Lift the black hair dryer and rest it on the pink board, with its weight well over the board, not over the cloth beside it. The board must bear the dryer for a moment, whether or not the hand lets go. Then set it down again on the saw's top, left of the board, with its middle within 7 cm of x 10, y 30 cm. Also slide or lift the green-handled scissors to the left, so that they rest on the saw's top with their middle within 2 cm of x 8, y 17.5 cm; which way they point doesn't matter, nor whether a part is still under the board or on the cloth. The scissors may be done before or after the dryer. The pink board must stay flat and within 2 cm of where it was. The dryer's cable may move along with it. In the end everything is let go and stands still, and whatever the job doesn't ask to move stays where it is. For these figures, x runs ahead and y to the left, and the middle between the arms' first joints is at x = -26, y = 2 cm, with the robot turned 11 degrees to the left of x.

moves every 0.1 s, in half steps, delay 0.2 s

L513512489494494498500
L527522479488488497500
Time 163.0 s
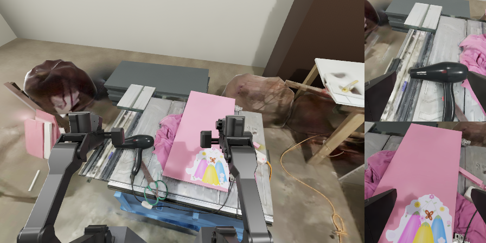C549 R545647356503563577600497498087 L426646357498564577600500503086

L550540459476478493491
L563552447470472492491
L575560438463468490492
L579566434461464490494
L581566432461464490489
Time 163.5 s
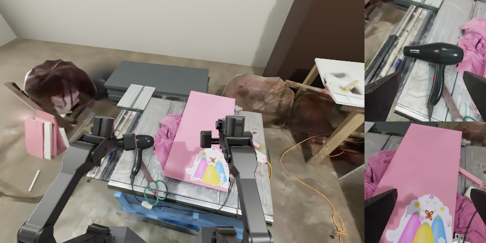C549 R545647356503563577600497498086 L440656347489579560598498521072

L581566434461464490495
L577564432474474491492
L576562428486486495500
L574564426492492496493
L572564426494492498500
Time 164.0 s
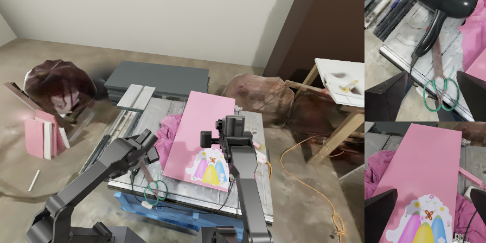C549 R545647356503563577600497498086 L460673329482592534589501545052

L570566426494494498491
L571566428494494498500
L552572451494494498495
L533576472
L512564493
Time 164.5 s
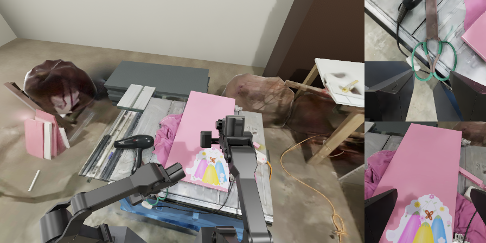C549 R545647356503563577600497498086 L475688313481594528587503550044

L502550504
L498524508
L500508504
L504498502
hold
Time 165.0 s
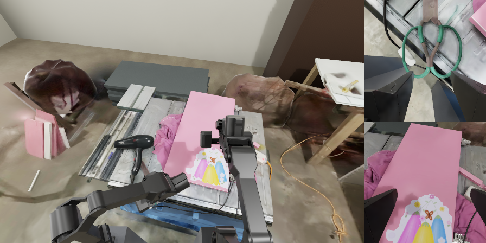C549 R545647356503563577600497498086 L478700312481594527586503551044

hold
hold
L498516504
L498536506
L497556510
L495564514
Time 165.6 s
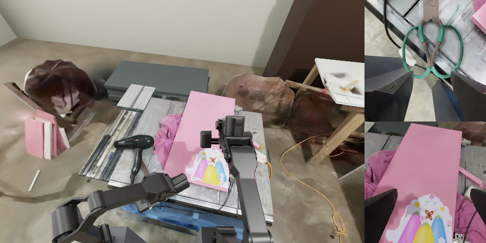C549 R545647356503563577600497498086 L477703312481594527586503551044

L493556514
L495542512
L496530508
L496524508
L498512504
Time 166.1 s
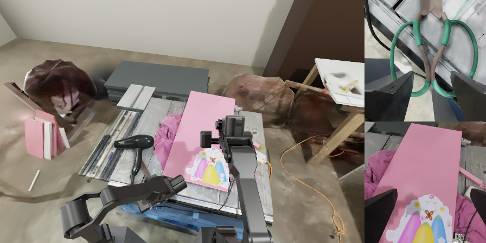C549 R545647356503563577600497498086 L476715315481594527586503551044

L498504502
hold
hold
hold
L500500500500502498460
L502500500500502498460
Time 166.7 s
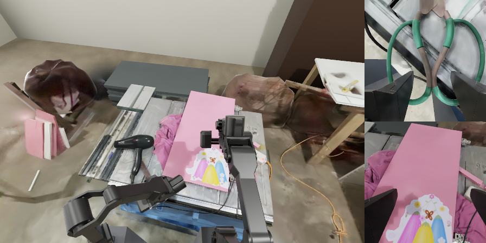C549 R545647356503563577600497498086 L475717316481594527586503551044

L500500500500500500471
L502500500500500500474
L502500500500500500474
L500500500500500500474
hold
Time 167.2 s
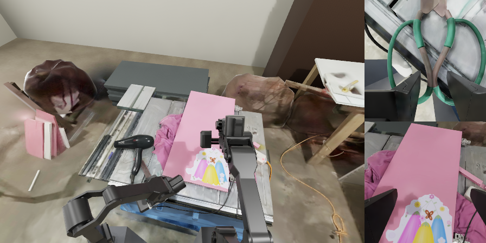C549 R545647356503563577600497498086 L475717316481594527587503550027

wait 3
L498496500498504498490
L496490500498506498490
L490486501498516498490
L484486499500526500490
L476488503502536502490
L472490505504542502490
L467492514504548500490
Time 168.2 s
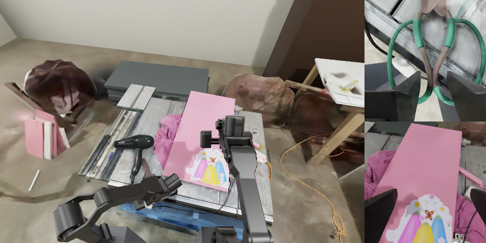C549 R545647356503563577600497498086 L473715315486595527592503538027

L465494518504552500490
L465498526502550502490
L468498534502548500490
L472498541502542500490
L476498545500534500490
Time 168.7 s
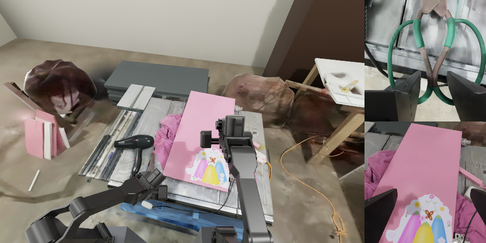C549 R545647356503563577600497498086 L464714320501595532600501494027

L482498545500524500490
L488500545502518500490
L496502538502508500490
L498502532
L501500524
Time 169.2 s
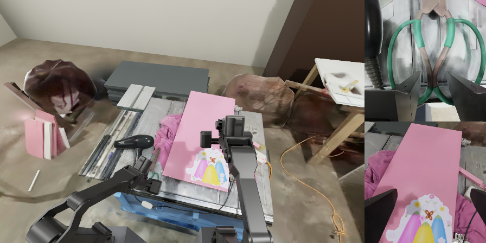C549 R545647356503563577600497498086 L460714331508595531596501473027

L501500516
L502504508
L502510504498500500490
L500508502
hold
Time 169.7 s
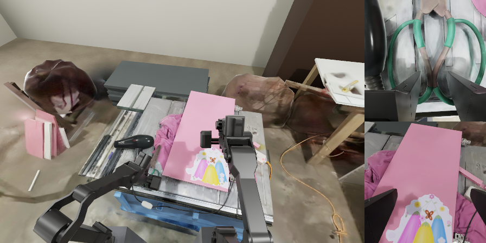C549 R545647356503563577600497498086 L460715334508595530597500474027

L500500500500500500515
L500500502500500500515
L502500502500500498515
hold
hold
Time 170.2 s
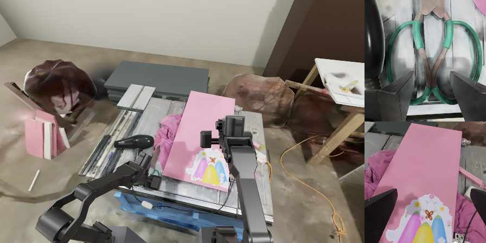C549 R545647356503563577600497498086 L460716334508595530597500474043

hold
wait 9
L498480494
L495460486
L495434478
L491420472
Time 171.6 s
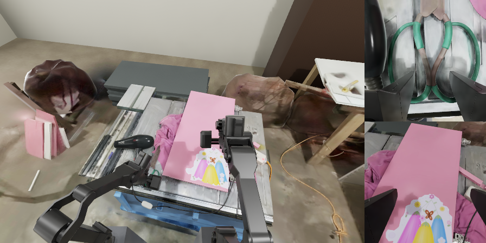C549 R545647356503563577600497498086 L460714333508595530597500474041

L482410497504496500506
L473410523506492500506
L464444572514482499517
L459480602518476499513
L460500612518476499517
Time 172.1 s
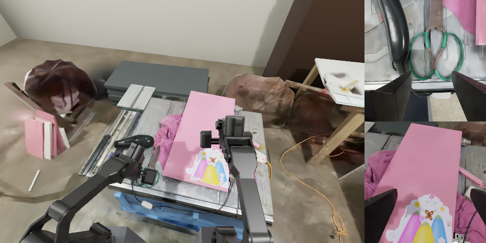C549 R545647356503563577600497498086 L456694334507594533597500478051

L461500610518478497509
L472500583514484497510
L479500559510488499500
L491500528504494500500
L497500510
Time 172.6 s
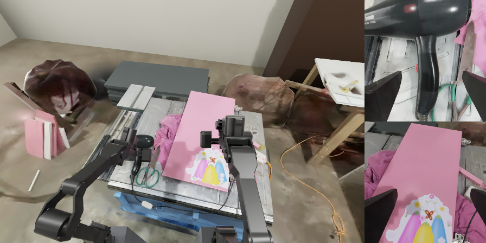C549 R545647356503563577600497498086 L447694358502589546600501495073

hold
hold
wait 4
L500518508
L501536518500498500500
L502558530500496500500
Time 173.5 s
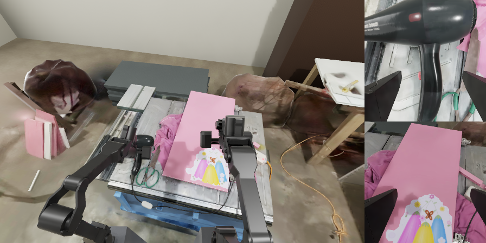C549 R545647356503563577600497498086 L446694361501588547600501497073

L500570540
L500568538500496500492
L498560534500498500492
L497544524500498500493
L499530520
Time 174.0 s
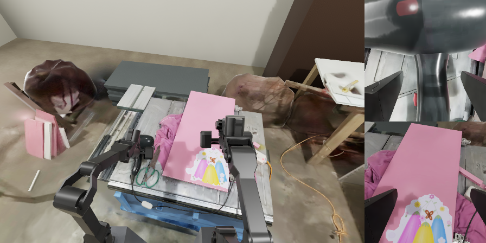C549 R545647356503563577600497498086 L446709368500588547600501499065

L501514510500500500489
L500504504500502500495
hold
L500500498500500500505
hold
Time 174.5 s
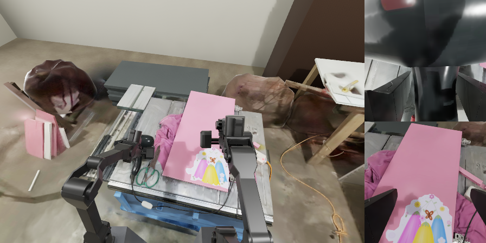C549 R545647356503563577600497498086 L446715371500588547600501500052

hold
hold
L502500500500500500460
L502500500500500500460
L500498502500500500461
L500500500500500500471
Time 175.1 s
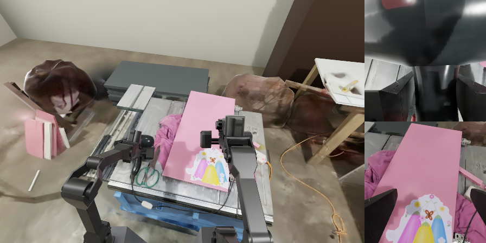C549 R545647356503563577600497498086 L446715371499588547600501500031

L500500500500500500471
L500502500500500500471
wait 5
L500480500
L500458500
L510422499
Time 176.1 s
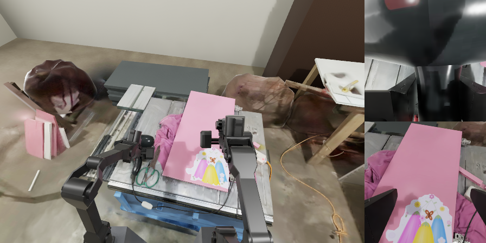C549 R545647356503563577600497498086 L446715371499589546600501500031

L518398503
L548412502504510502490
L572442496502522504490
L604474493502530504490
L618490490504532504490
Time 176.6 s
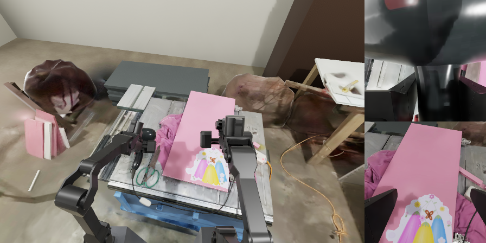C549 R545647356503563577600497498086 L452698371501589546600502495030

L626498490504534506490
L626498490504534506490
L626496492504534504490
L626498490502532504474
L628496492502532504474
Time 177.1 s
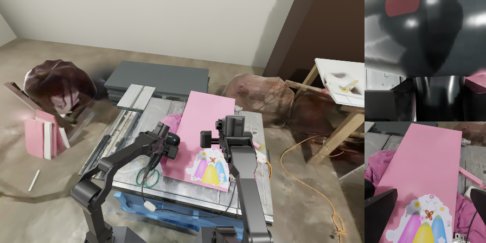C549 R545647356503563577600497498086 L485698368511589545593506464028

L626496490504532504474
L612496490504534504490
L594498493504534504490
L568516497502520502490
L550530497502506500490
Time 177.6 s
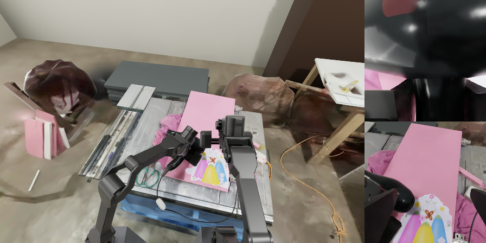C549 R545647356503563577600497498086 L511699365520589542580510441027

L526534499
L510526501
L502516504
L500516504
L500508502
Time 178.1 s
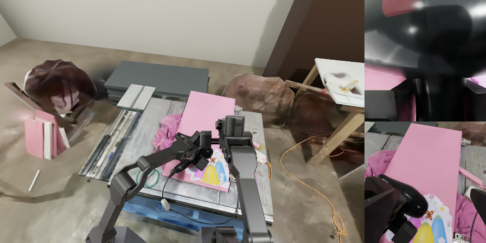C549 R545647356503563577600497498086 L520707364521589541577511437027

L500504500
hold
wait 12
L500478500
L498458500
L474446505500496500490
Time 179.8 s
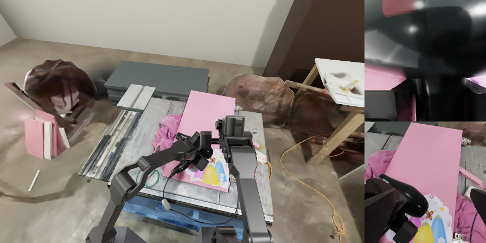C549 R545647356503563577600497498086 L520708365522588542577511437027

L450440510504488498490
L419458516506480496490
L397480519506476496490
L381492522506472496490
L375490522506470496490
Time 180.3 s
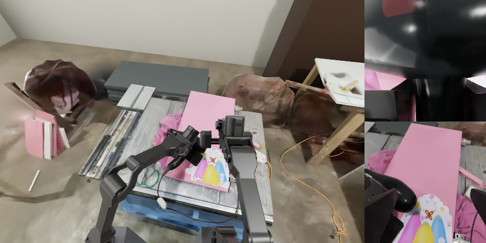C549 R545647356503563577600497498086 L508699366518588544582511444027

L375486524506470496490
L377490522506470496490
L377490522508470496490
L373488522508470496490
L375488522508470496490
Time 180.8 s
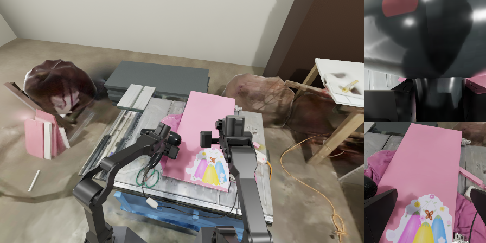C549 R545647356503563577600497498086 L477698371508586550594511467027

L377490522506470496490
L401506519506474496490
L423514516506478496490
L450536510504488498490
L466550508
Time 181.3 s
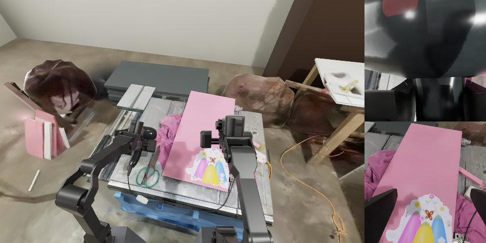C549 R545647356503563577600497498086 L448698376497584554599509492027

L484560505
L494560502
L500544504
L500532504
L502522504
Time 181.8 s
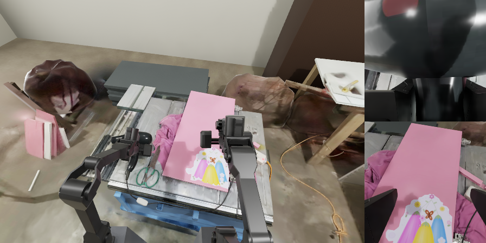C549 R545647356503563577600497498086 L442713376496584554600508496027

L502518504
L500510502
L500506500
L500506498498500500537
L500506498500500500537
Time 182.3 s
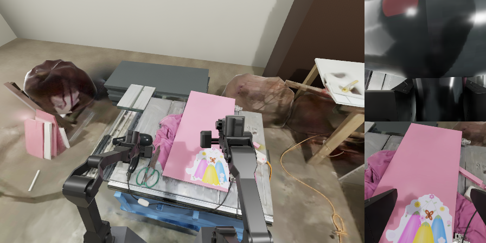C549 R545647356503563577600497498086 L442715377496582557600507496027

L500504500500500500534
L502506498498500500514
L506506496
L504508496
L506508496
